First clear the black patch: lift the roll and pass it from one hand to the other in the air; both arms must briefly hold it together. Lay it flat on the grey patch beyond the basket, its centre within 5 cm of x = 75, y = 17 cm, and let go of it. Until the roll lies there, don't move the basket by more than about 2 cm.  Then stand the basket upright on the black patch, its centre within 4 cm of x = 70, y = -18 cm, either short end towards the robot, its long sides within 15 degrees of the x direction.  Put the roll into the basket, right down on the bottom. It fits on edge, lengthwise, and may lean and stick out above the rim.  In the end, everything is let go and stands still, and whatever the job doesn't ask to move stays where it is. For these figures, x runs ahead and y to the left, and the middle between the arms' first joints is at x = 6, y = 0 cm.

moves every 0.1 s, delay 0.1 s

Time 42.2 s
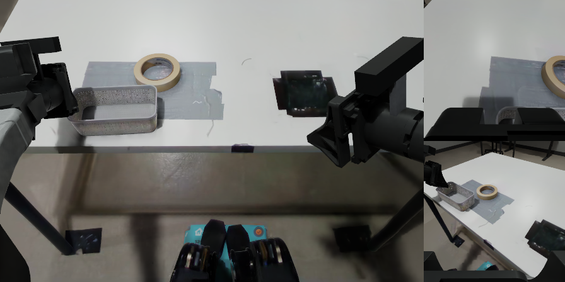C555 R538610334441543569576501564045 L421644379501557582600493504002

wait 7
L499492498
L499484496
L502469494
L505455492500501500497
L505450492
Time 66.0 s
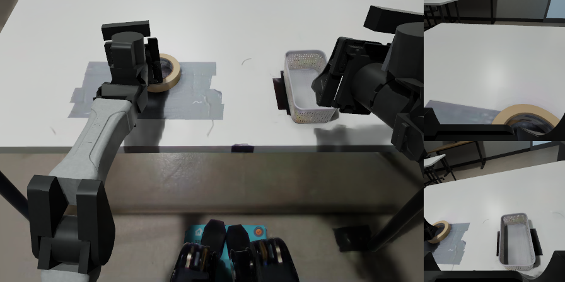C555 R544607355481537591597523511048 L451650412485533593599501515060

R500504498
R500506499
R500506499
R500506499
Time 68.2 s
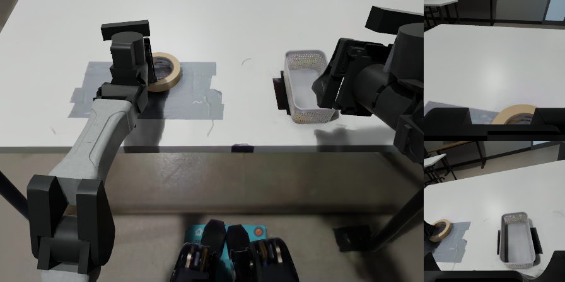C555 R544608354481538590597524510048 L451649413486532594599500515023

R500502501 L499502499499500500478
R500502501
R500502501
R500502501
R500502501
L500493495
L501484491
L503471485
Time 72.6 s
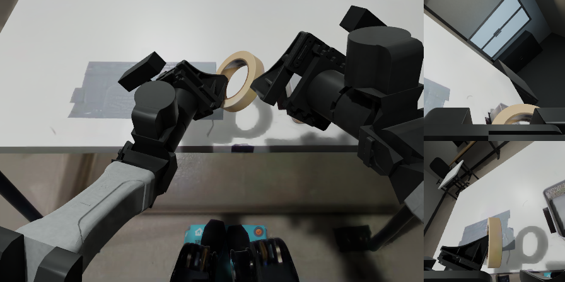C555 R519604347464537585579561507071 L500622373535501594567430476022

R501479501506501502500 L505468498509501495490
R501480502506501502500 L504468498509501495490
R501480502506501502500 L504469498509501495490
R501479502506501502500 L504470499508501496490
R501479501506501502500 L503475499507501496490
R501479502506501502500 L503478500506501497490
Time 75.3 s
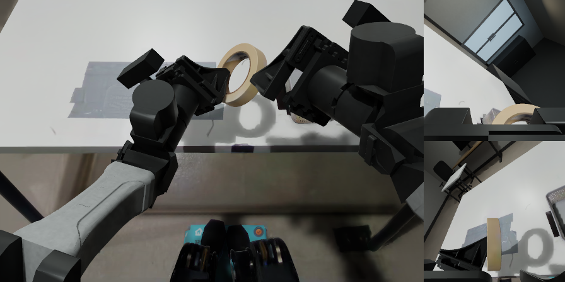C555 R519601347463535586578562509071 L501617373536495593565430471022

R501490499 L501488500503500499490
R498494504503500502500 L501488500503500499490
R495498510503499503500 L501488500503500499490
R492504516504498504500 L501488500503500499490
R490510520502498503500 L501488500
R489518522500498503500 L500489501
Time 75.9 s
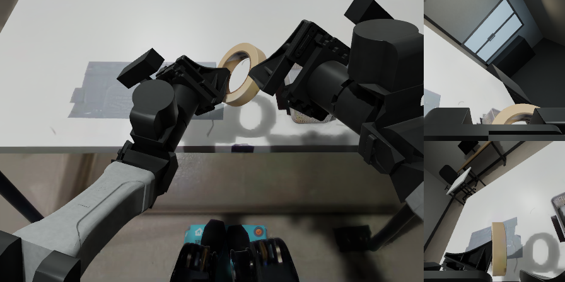C555 R517598350461528588576564513071 L501616373536494593565430471022

R491522519 L500491501
R492517516 L500493502
R493511513 L500494502
R494507513 L500494501
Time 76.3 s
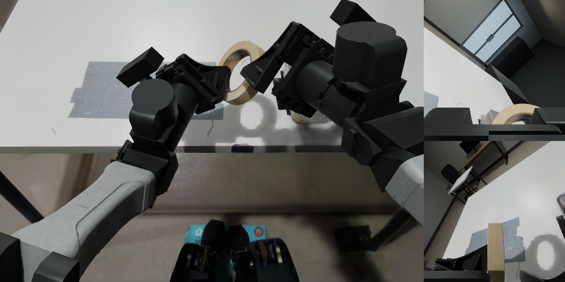C555 R515603354460530587575565512071 L501615373536494593564430470022

R495506514 L500495501
R495505514 L500495501
R495505513 L500495501
R496505511 L500495501
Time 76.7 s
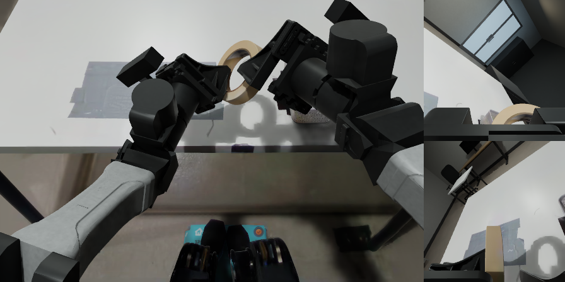C555 R514604357460529587575565513071 L501615373536493593564430470022

R497505508 L500495501
R497505506 L500495501
R498504505 L500495501
R498505505 L500496501
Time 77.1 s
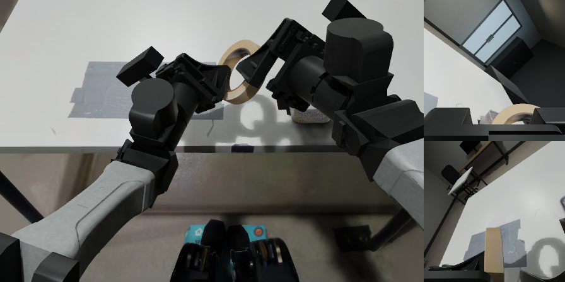C555 R514604358460529587575565513071 L501614373536493593564430470022

R498505505 L499498501
R498505505
R498505505
R498505505
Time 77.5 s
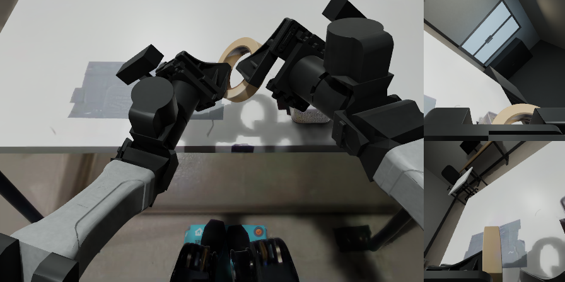C555 R514604358460529587575565513071 L501614373536492593564430469022

R498505505
R499503503
hold
hold
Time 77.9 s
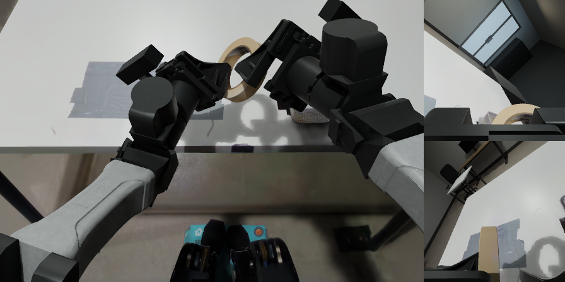C555 R514606359460530587575565512071 L501614373536492593564430469022

hold
hold
hold
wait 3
R500500500501500500460
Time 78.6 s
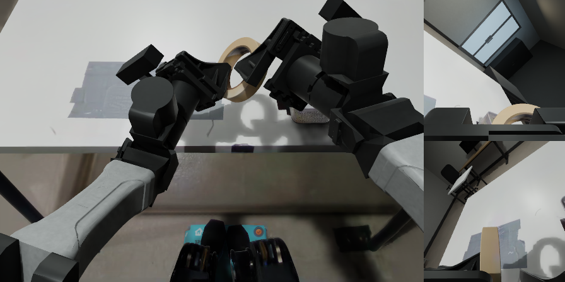C555 R513605359460530587575565512071 L501614373536492593564430469022

R500500500501500500460
R500501500501500500460
R500502499500500500465
R501503499499500500478
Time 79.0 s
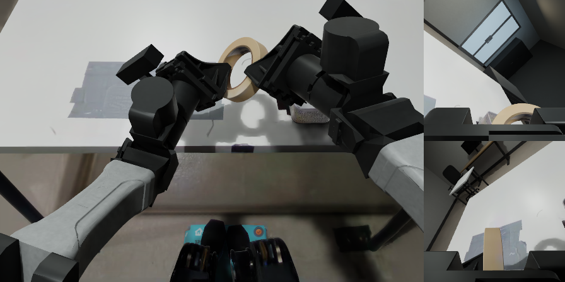C555 R513605359459528587574565514022 L501614373536492593564430469022

R502504499499500499479
R501504499499500499480
R501504499499500499480
R501504499
R501504499
R501503499
R501503499
R501503499
R500504499
R501503499 L500501500500500500535
R501503499 L501501500500500500535
R501504499 L500501500500500500532
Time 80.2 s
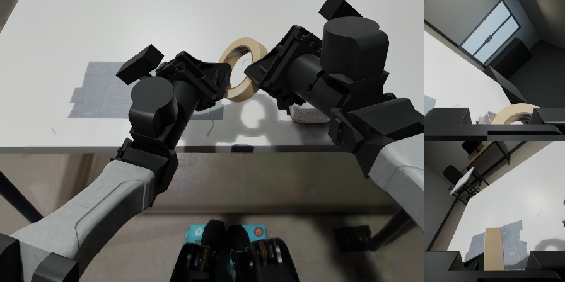C555 R513605359459529586575565513021 L501613373536491593564430468044

L500504500498500501511
L500507500
L500509500497500501500
L500509501497500502500
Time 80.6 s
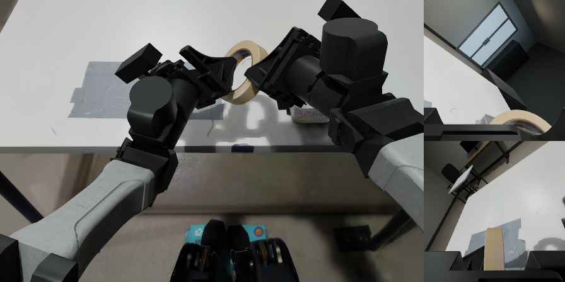C555 R513606359459530586575565513021 L501611373536489593563430467056

L500510501497500502500
L500510501497500502500
L500510501497500502500
L495508497497500502500
L490506493496500502500
R506499504502501497490 L480501484495500504500
R512499507503502494490 L471502477493499506500
R512499507503502494490 L472510480492499507500
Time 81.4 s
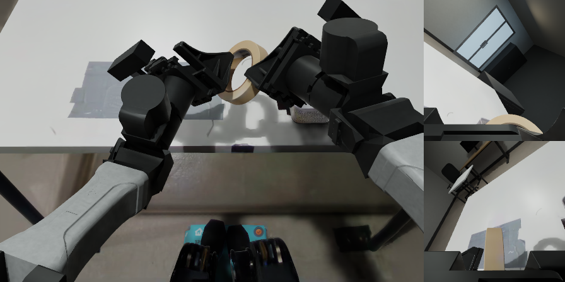C555 R513606359459530586576564514021 L497604369535486592562430465056

R521497514504504489490 L472518480488499512504
R530496520505506485490 L472528480484499517500
R532495521505506485490 L475537481482499519500
R536493521506506482490 L471537479481498521500
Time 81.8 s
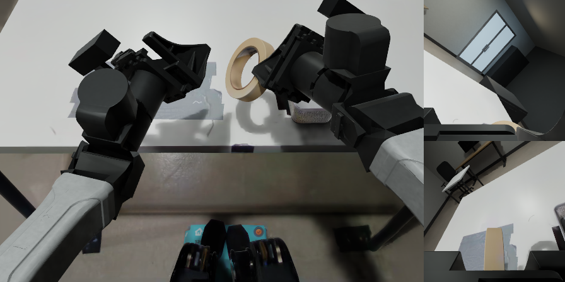C555 R519606363465531589583554514021 L487596363533488594568435468059

R538493521507506480490 L470538478480498523500
R531493518506505482490 L475541481480498521500
R533494519506505482490 L472537479480498521508
R536494520506506480490 L469531478480498522508
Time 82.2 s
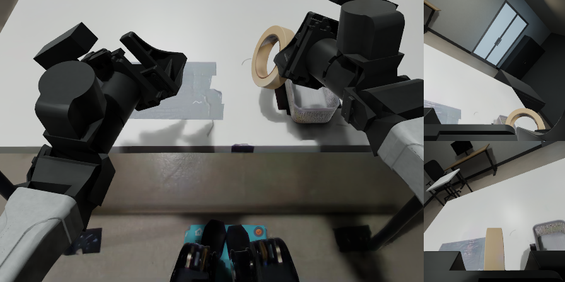C555 R528605369475530592591539512021 L478597356530501595579444476062

R532494518506505483490 L472526480482498519505
R536494520506506481490 L469521477483498520500
R537494522507506480490 L468522474482498521500
R532492520507505482490 L472526477482499519500
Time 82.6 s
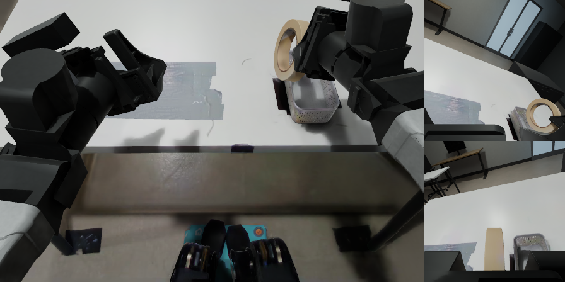C555 R537606375484530594597522510021 L469594351525513596588456483067

R532502520506505483490 L469525475482498520506
R531508522505505483490 L467525472481498521506
R526507521505504486490 L471526475481498519505
R519520518502503490490 L480526482484499514500
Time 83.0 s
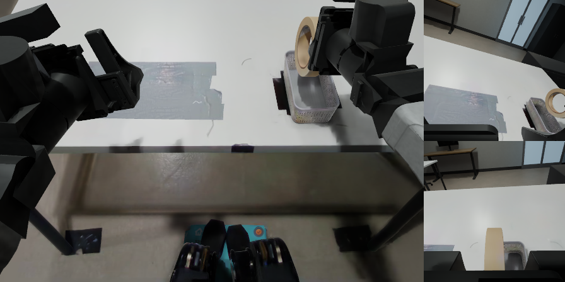C555 R546610380492530595600506507021 L460592345519523595594469489073

R513528514500502493490 L490528488486500509500
R508522510501502496490 L494531493487500506500
R506528509499502497490 L495529495489500505500
R505529509499502499490 L496525497490500504500
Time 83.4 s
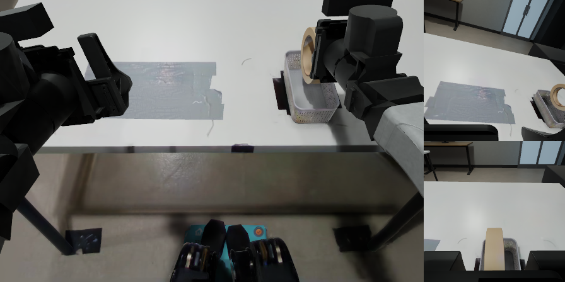C555 R548618382494533594600501506021 L458593342518528594596473490073

R505521508 L496524497491500504500
R505520507500501499490 L496523497491500503500
R505517506 L496523498491500503500
R505511505 L496523498491500503500
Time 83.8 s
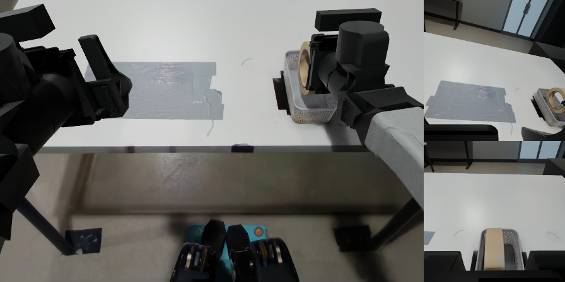C555 R548626383495535593600500505021 L458593342518528594596474490073

R505511505501501500490 L496523498491500503500
R505511505 L496523498491500503500
R505511505 L496522498492500503500
R505510504 L497521498492500503500
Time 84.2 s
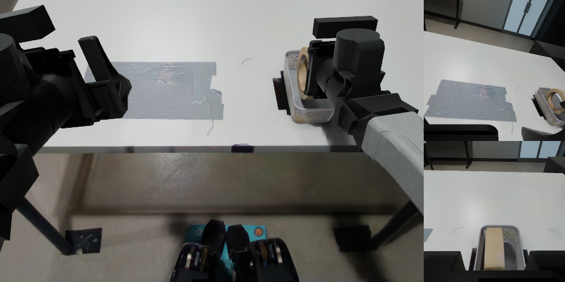C555 R548629383495535593600500505021 L458595342517530594596474490073

R504510504 L498517500494500502500
R504509505 L499516500495500501500
R504509505501501500490 L500514501495500501500
R504510504 L499514501495500501500
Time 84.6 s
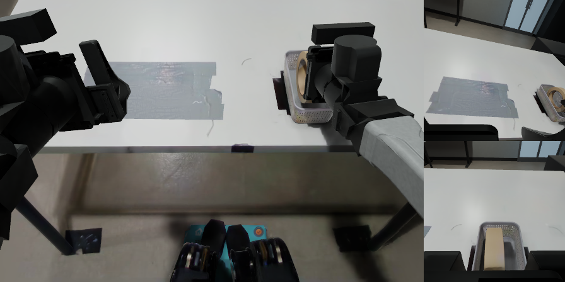C555 R548632383495536593600500505021 L457595341517531593596475491073

R504511504 L499514501495500501500
R504508503 L500514501495500501500
R504505504 L500513502496500501500
R504504503 L500513502496500501500
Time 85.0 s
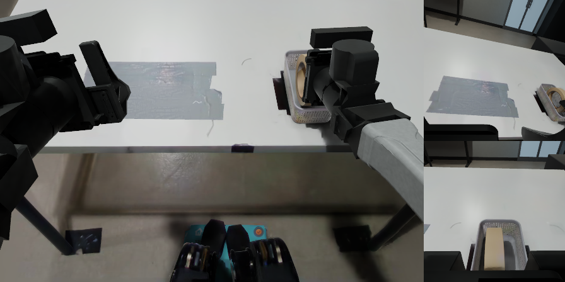C555 R548634383495536593600500505021 L457596341517532593596475491073

R504504503 L500513502496500501500
R504504503 L500513502496500501500
R504504503 L500513502496500501500
R504504503 L500512501496500501500
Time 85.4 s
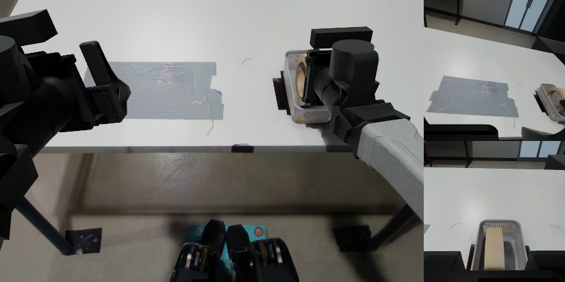C555 R548634383495535593600500505021 L457596341517532593596475491073

R504504502 L500511501496500501500
R504504502 L499507500
R504504502 L499504499
R504504501 L500502499
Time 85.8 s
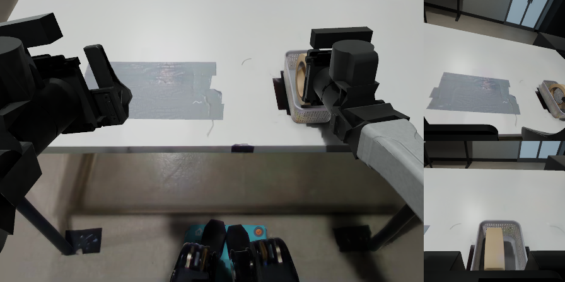C555 R548634384495535594600500505021 L457599342517535592597476491073

R504504501
R504504501
R504504501
R504504501
R504504501
R502504501
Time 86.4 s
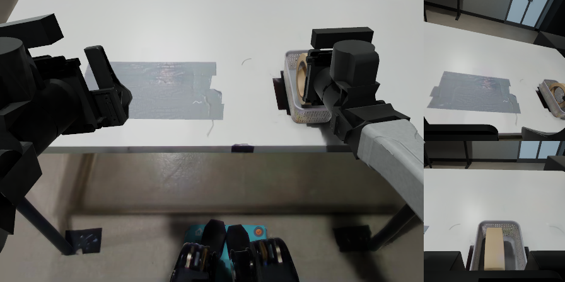C555 R549634384495534594600500505021 L457599341517536592597476492073

R501503500
R500503500
R500503499
R500503499
R500503499
R500503499
R500503499
R500503499
R500503499498500500530
R500503499498500500530
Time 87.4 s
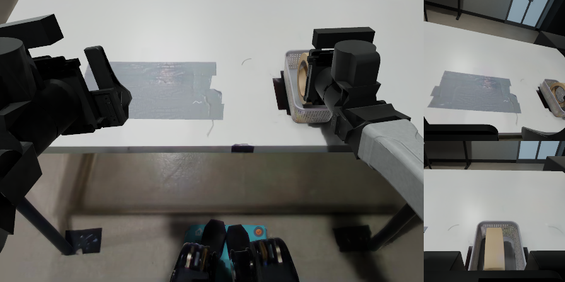C555 R549634384496534594600500504022 L457599341517536592597476492073

R500503499498500499528
R500503499498500500507
R500502499
hold
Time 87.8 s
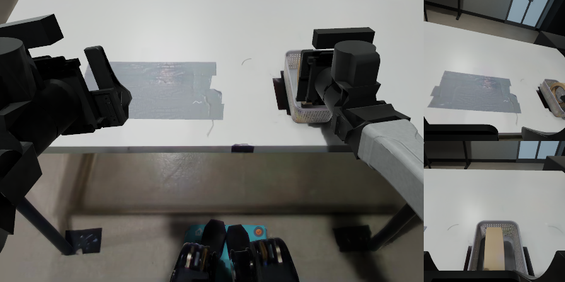C555 R549634384496534594600500504050 L457599341517536592597476492073

hold
hold
R500502499
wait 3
R499493496
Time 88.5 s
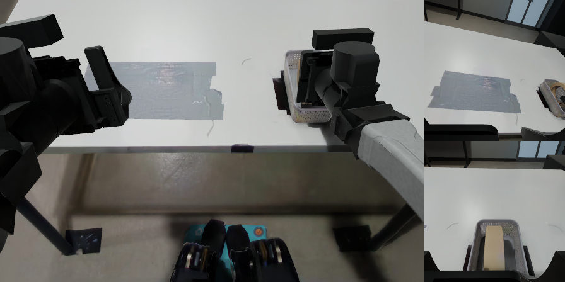C555 R549635384496535593600500504050 L457599341517536592597476492073

R500487492
R500473484
R500459476
R503444467
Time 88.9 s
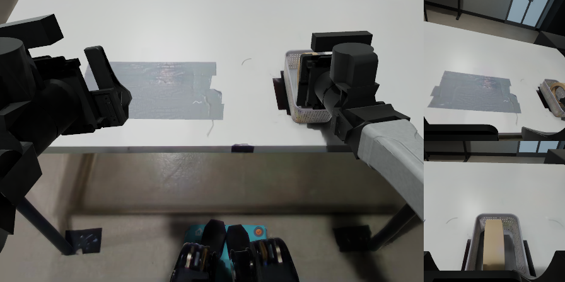C555 R549637381496540591600499504050 L457599341517536592597476492073

R505432460504500500500
R511436452501501500509
R517448446497501500509
R521465447493501500513
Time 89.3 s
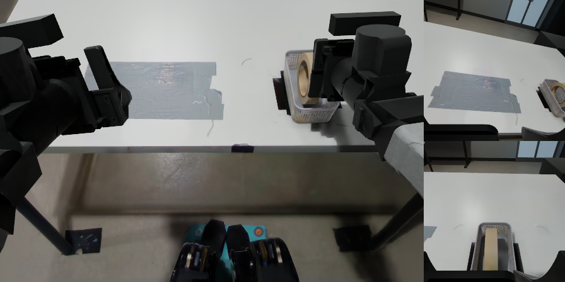C555 R552616370496536593600500504060 L457599341517536592597476492073

R523475450492501500506
R520482455492501500505
R510487465494500500500
R506486470495499500507
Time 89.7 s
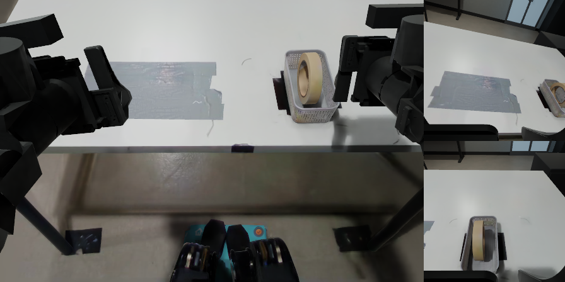C555 R560611359501543590600500500067 L457599341517536592597476492073

R505484473497498500507
R506481475498498501505
R506476476
R504473479502498501500
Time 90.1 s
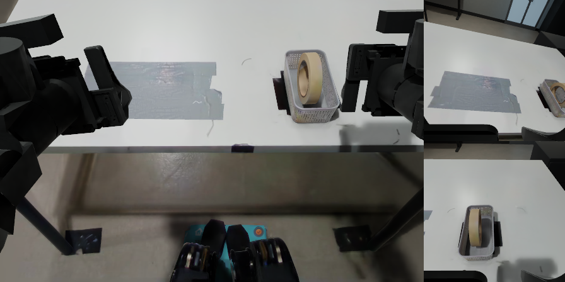C555 R562611353501549587600500499074 L457599341517536592597476492073

R502474482
R501476484502498500500
R501479484
R502479484
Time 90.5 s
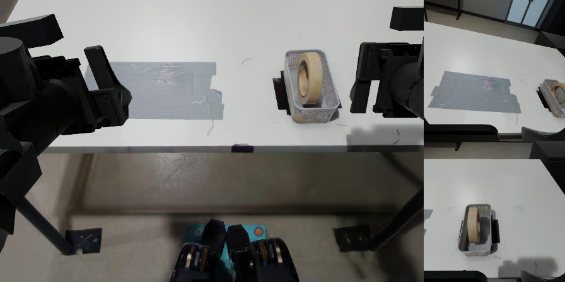C555 R564608350501550587600500499074 L457599341517536592597476492073

R502480484
R501480487503499500500
R499481490503498500500
R498482492503498500500
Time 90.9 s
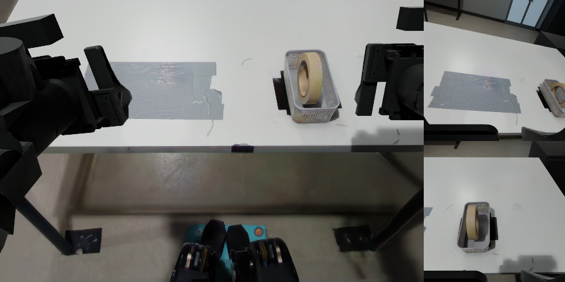C555 R565607348501551586600500499074 L457599341517536592597476492073

R498483493504498500500
R498484493504498500500
R498485493503498501500
R497485493503498501500
R497485494504499501500
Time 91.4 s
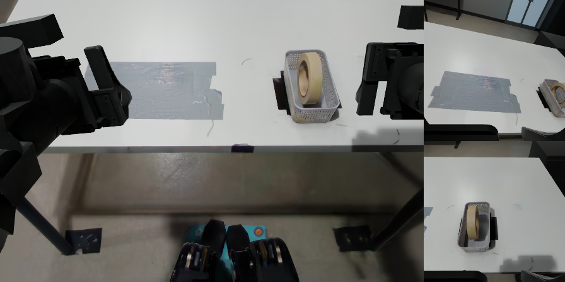C555 R565607348501551586600500499074 L457599341517536592597476492073

R498484494504499500500
R498484494504499500500
R498484494504499500500
R497484494504499501500
R497484494504498501500
R497485495504499500500
R497486495504499500500
